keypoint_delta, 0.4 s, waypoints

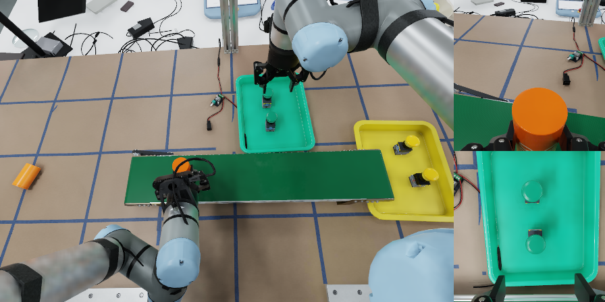R 110 571 447, 0 100 0, 100 0 2, 71. L -161 653 237, -16 57 80, 98 0 20, 46. Camera 792, -5 91 41, 100 6 0

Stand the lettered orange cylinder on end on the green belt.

R500500500 L500527501461499492539499507
